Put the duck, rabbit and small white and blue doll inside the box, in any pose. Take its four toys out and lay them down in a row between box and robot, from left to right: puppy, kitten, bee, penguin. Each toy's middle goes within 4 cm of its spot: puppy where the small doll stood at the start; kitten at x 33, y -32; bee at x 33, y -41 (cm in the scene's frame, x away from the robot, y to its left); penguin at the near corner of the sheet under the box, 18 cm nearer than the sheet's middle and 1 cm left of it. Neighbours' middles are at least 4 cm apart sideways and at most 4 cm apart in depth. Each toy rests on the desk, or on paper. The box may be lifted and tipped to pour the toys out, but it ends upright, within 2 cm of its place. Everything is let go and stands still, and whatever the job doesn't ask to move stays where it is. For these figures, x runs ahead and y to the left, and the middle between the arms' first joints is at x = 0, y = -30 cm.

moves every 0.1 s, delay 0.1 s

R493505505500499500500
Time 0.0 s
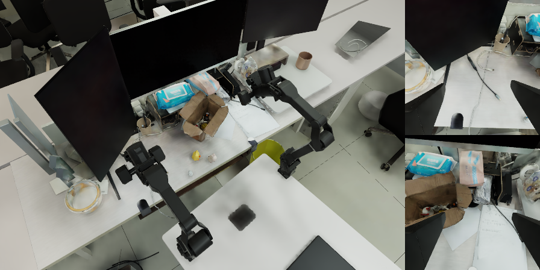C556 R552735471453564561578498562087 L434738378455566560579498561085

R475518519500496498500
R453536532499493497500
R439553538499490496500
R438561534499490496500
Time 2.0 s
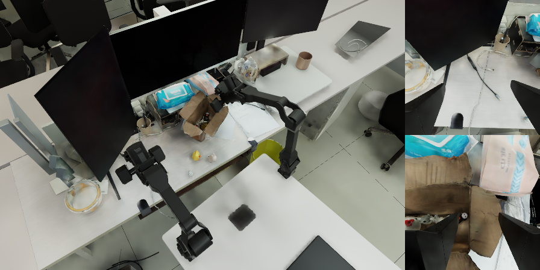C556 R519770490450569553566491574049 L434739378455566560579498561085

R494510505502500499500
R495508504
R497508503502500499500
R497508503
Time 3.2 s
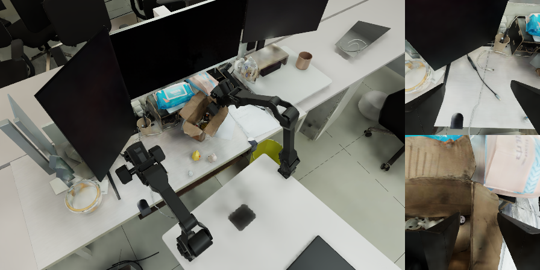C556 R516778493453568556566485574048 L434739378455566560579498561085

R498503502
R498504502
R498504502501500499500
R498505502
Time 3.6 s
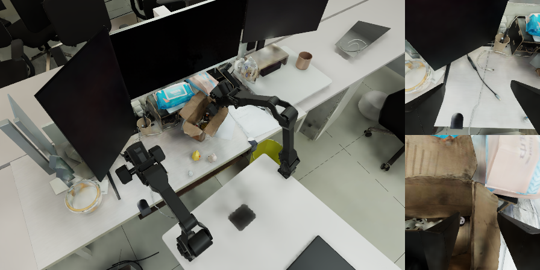C556 R515779494453568556566485574048 L434739378455566560579498561085

R498503501
R498503502
R498504502
R499503501501500499469
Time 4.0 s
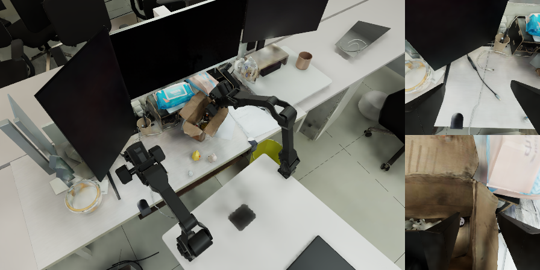C556 R514781495453568557566484574048 L434739378455566560579498561085

R499501501501500499469
R500501500500500500483
hold
hold
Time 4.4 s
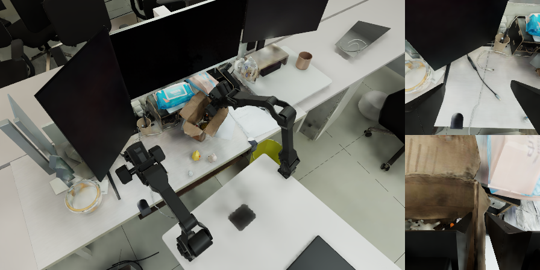C556 R514781495453567557565482574017 L434739378455566560579498561085

hold
hold
R500501500500500499494
R500500500500500500494
R500500500500500500495
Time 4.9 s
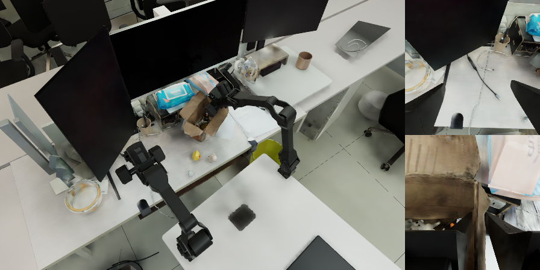C556 R514781495453568557565482574016 L434739378455566560579498561085

R500501500500500500506
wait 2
R500500500500500500490
hold
R500500500500500500494
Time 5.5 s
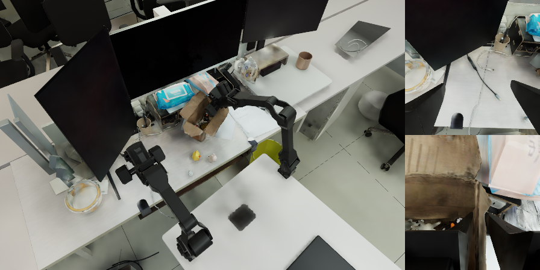C556 R514781495453568557565482574014 L434739378455566560579498561085

R500500500500500500494
R500500500500500500494
R500500501500500500487
hold
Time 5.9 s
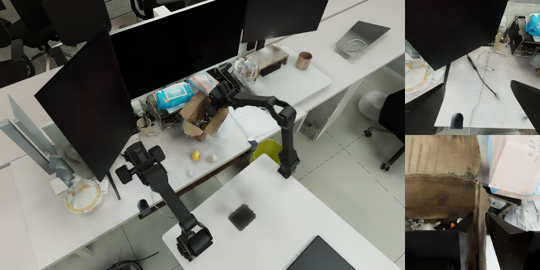C556 R514781495453568557565482574014 L434739378455566560579498561085

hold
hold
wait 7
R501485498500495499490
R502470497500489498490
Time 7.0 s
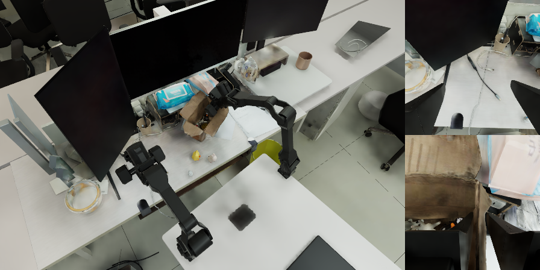C556 R514781495453569556564482575014 L434739378455566560579498561085

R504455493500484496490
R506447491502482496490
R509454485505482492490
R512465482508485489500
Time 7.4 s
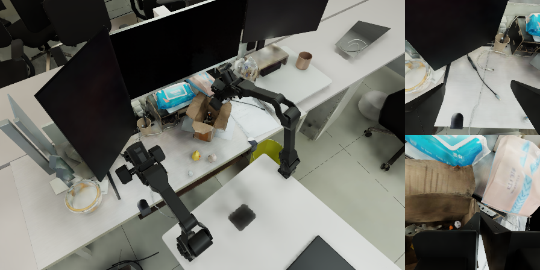C556 R516764492446571546546479586000 L434739378455566560579498561085

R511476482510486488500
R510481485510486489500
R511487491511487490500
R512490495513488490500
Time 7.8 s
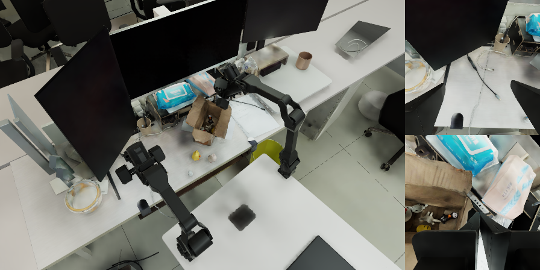C556 R520755486448573544523463590000 L434739378455566560579498561085

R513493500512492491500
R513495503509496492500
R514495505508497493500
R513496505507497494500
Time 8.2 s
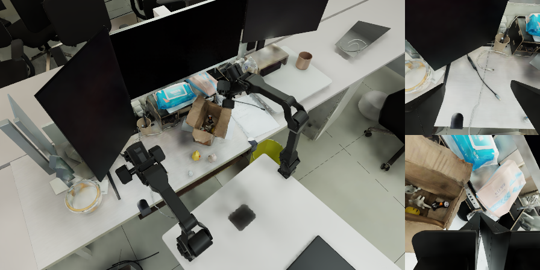C556 R525753486452573549509448585000 L434739378455566560579498561085

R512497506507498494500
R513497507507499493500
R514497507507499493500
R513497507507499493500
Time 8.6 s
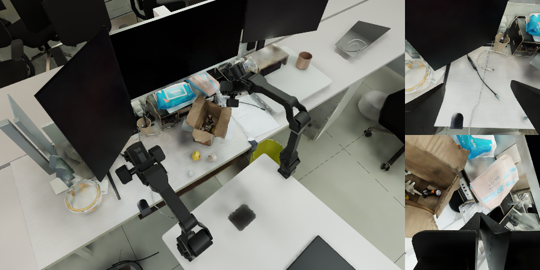C556 R530752489457572555501440580000 L434739378455566560579498561085

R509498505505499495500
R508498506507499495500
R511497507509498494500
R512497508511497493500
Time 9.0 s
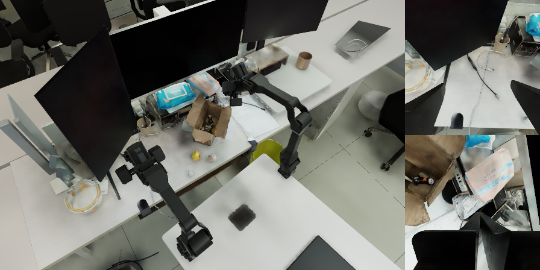C556 R534751491462570560494433574000 L434739378455566560579498561085

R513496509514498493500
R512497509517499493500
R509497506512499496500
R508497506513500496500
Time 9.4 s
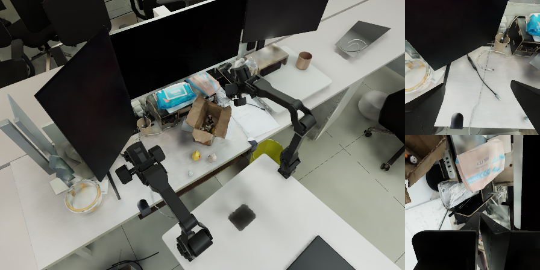C556 R539750495466561572485421560000 L434739378455566560579498561085

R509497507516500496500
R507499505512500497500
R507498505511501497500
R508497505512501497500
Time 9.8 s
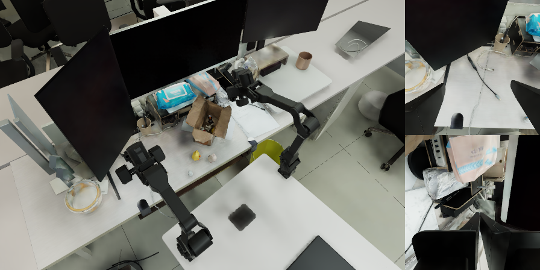C556 R542750497469549581481413546000 L434739378455566560579498561085

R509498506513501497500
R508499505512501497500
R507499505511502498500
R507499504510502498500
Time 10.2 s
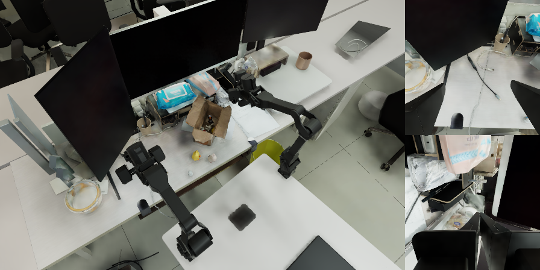C556 R545750499471537589478408531000 L434739378455566560579498561085

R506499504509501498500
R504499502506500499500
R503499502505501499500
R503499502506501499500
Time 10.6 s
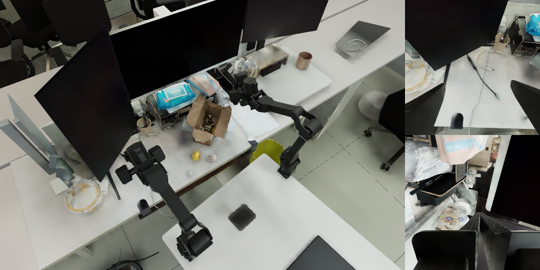C556 R547750501473528592476405521000 L434739378455566560579498561085

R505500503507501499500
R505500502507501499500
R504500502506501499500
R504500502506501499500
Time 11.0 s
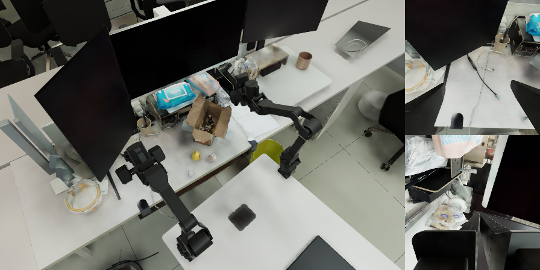C556 R549750502475519595475404512000 L434739378455566560579498561085

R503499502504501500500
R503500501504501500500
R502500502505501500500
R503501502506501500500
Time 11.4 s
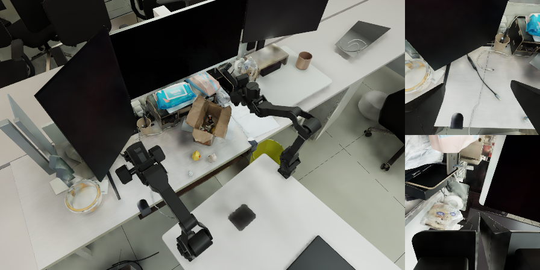C556 R550750503476513596474404506000 L434739378455566560579498561085

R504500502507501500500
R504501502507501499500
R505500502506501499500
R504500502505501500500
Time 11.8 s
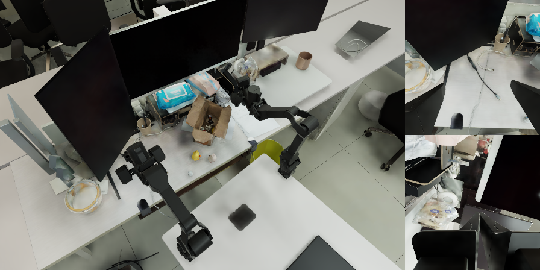C556 R551750504477505597474404499000 L434739378455566560579498561085

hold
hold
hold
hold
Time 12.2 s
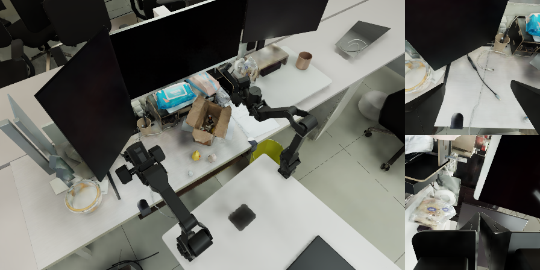C556 R552750504478502598473404496000 L434739378455566560579498561085

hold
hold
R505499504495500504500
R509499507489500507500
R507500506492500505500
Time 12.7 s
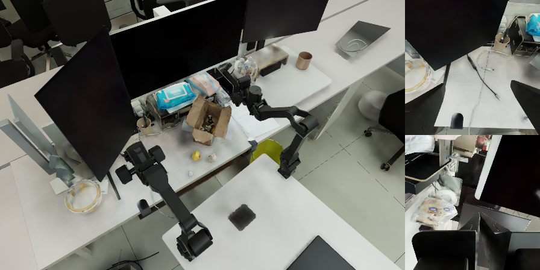C556 R554750506478508597478403503000 L434739378455566560579498561085

R498502498491500506500
R492505493487500509500
R489504491485500511514
R489504491486500511506
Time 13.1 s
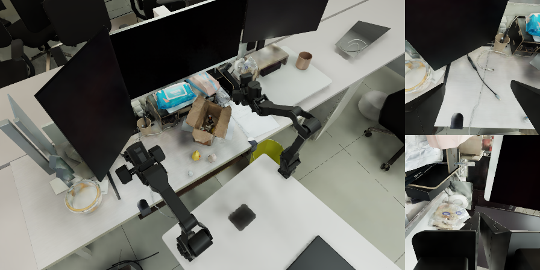C556 R552752504477519596487402516001 L434739378455566560579498561085

R492502494490500507505
R492503494490500507500
R490504493488500508510
R492502494490500507507
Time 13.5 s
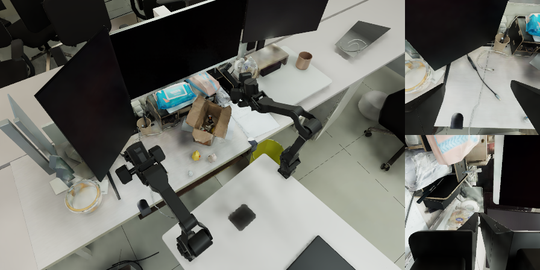C556 R549753501475530592498405531004 L434739378455566560579498561085

R492503494490500507510
R490504493488500508505
R491503494490500507500
R491503493490500507506
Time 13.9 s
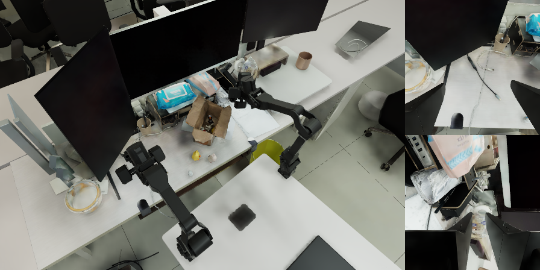C556 R545754499472541587508411545017 L434739378455566560579498561085

R490503493488500508506
R492502494490500507500
R491504494490500507505
R489505492488500508508
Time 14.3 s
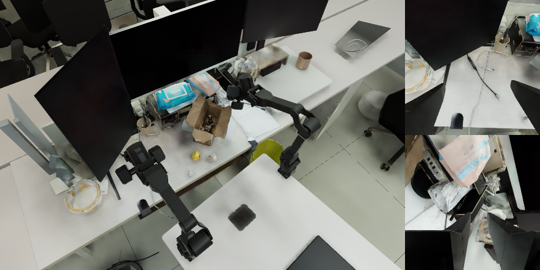C556 R542755496468550580517419557024 L434739378455566560579498561085

R492503494490501507500
R491502494490500507506
R490504493488500508506
R491504493490500507500
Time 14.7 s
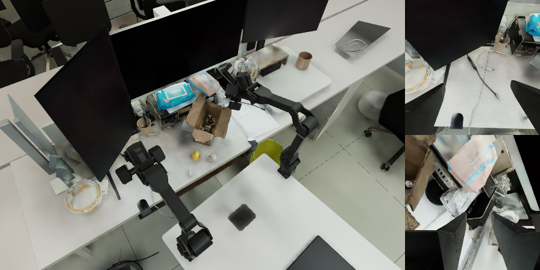C556 R538756493463558573525431568035 L434739378455566560579498561085

R491503494490500508505
R489504493488500509506
R491503494490500507500
R492504495490500506500
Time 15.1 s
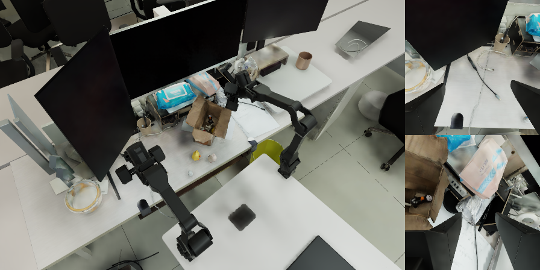C556 R534758491456564563533446577043 L434739378455566560579498561085

R490503494489500507500
R491504494490500507500
R491503495491500507500
R492504495491500507500
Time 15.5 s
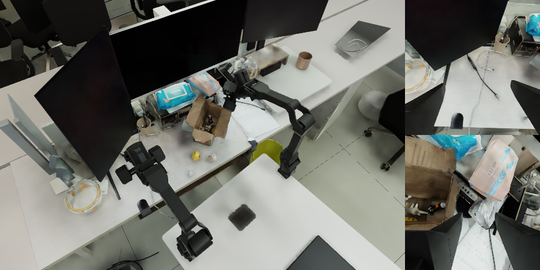C556 R531759488450567554537460584042 L434739378455566560579498561085

R491503495490500507500
R494503497493500504500
R495503497494500504500
R494502497494500505500
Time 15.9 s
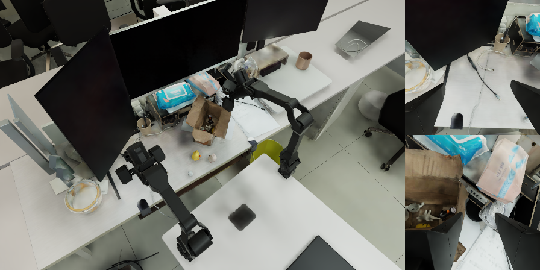C556 R528760487445569548540472587042 L434739378455566560579498561085

R494503498493500505500
R494503498494500504500
R495502498495500503500
R497501498497500502500
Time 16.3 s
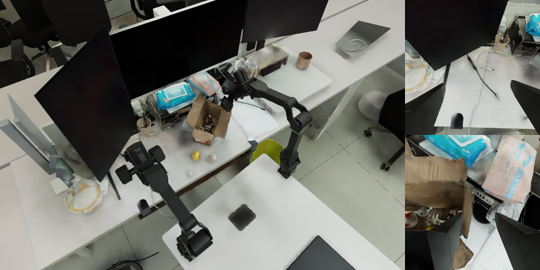C556 R526762486441569541542483589042 L434739378455566560579498561085

R497502499498500502500
R497503501498500502500
R496503501497500502500
R496503501497500502500
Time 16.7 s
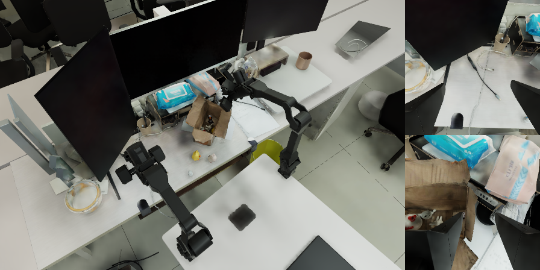C556 R525763486439569540543486589042 L434739378455566560579498561085

R497503500
R497504500498500501500
R497504500498500501500
R497503501497500502500
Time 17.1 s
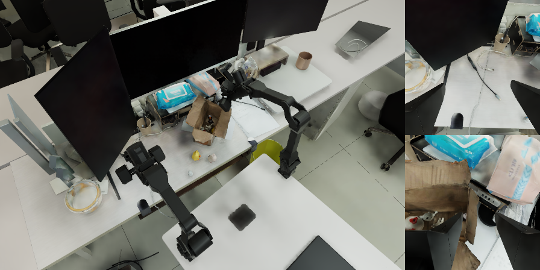C556 R524764486438569538543490590042 L434739378455566560579498561085

R496503501497500502500
R496503501
R498502501
hold
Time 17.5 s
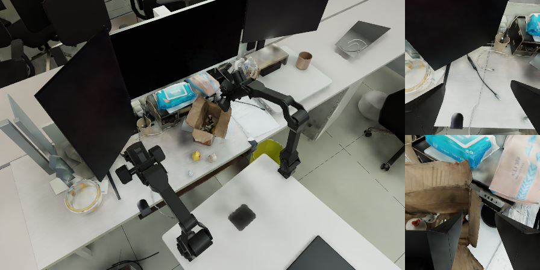C556 R522765486437569536543493590042 L434739378455566560579498561085

hold
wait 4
R498505501500501500506
R495510502501501500506
R494514503501502500500
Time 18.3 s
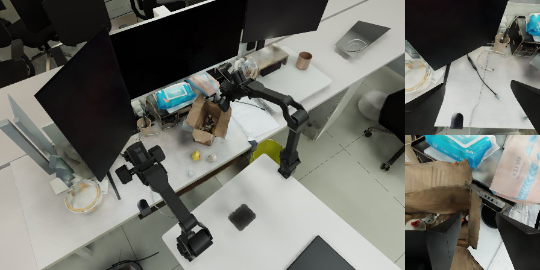C556 R522766487437569536544493590047 L434739378455566560579498561085

R495512503
R495511502501501499500
R494509502502500499500
R494510502502500499500
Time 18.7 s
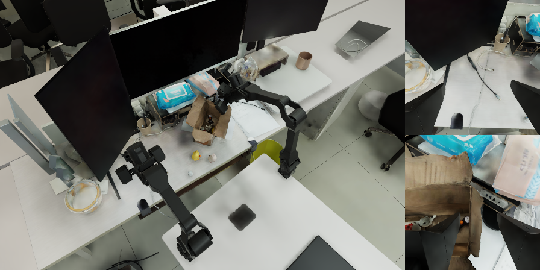C556 R520771488438568538545492589048 L434739378455566560579498561085

R495508502502500499500
R497508503
R496507502502500499500
R496507501
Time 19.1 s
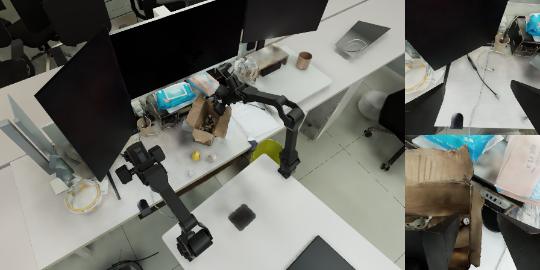C556 R518774488439568540545489588048 L434739378455566560579498561085

R497506502
R497505502501500500500
R497504502
R498504501501500499500
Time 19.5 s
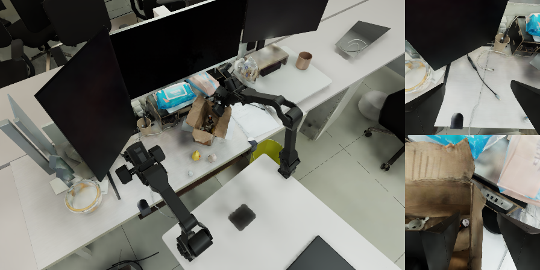C556 R517777489439568541545488588048 L434739378455566560579498561085

R499504501
R498504501
R498503501501500500500
R497503501
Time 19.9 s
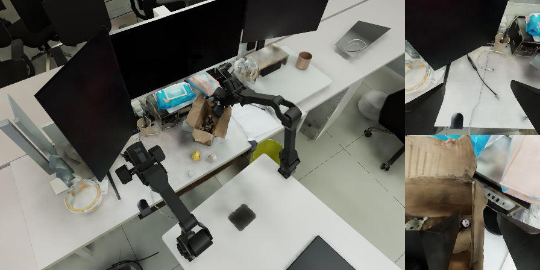C556 R516779489440568541545486588048 L434739378455566560579498561085

R498504501
R498504501501500499500
R497504501
R498504501
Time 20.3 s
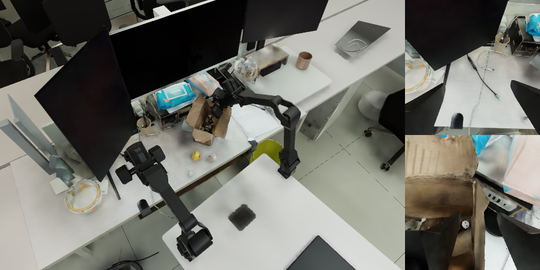C556 R515780490440568542545485588048 L434739378455566560579498561085

R498503501501500500500
R498503501
R499502501501500500470
R500501501501500500470
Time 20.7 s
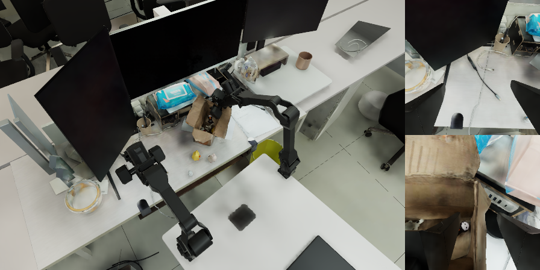C556 R514781490440568543545484588034 L434739378455566560579498561085

R500500500500500500483
hold
hold
hold
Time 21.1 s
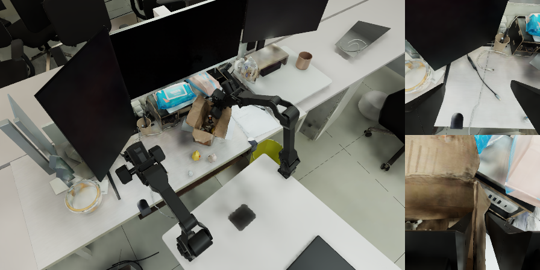C556 R514781490440567543545484588018 L434739378455566560579498561085

hold
R500501500500500499494
R500501500500500499494
R500500500500500500495
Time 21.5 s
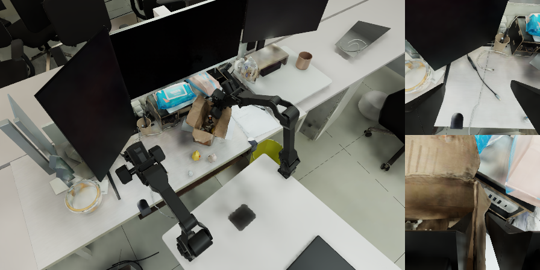C556 R514781490440568543545484588017 L434739378455566560579498561085

R500500500500500500506
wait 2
R500500500500500500490
hold
R500500500500500500494
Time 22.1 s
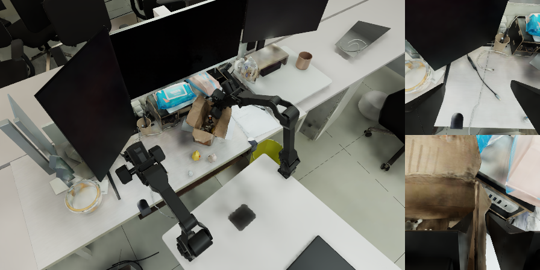C556 R514781490440568543545484588015 L434739378455566560579498561085

R500500500500500500494
R500500500500500500494
R500500500500500500486
hold
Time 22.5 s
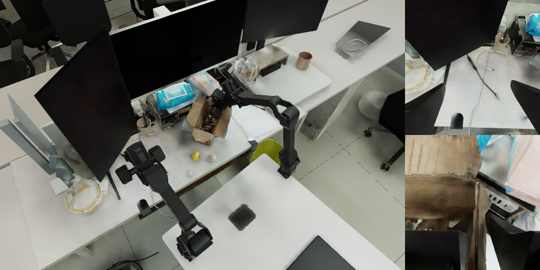C556 R514781490440568543545484588015 L434739378455566560579498561085

hold
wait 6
R501494499
R501488499
R501483499500501499490
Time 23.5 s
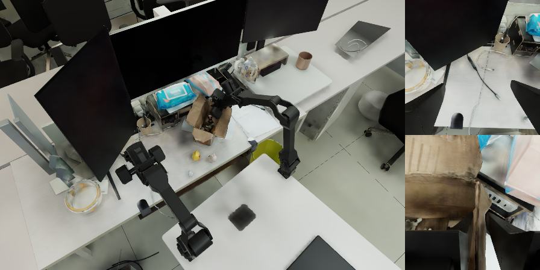C556 R514781490441568543545483588014 L434739378455566560579498561085

R501481498500501499488
R501480498501501499488
R501481499501500500488
R500487500
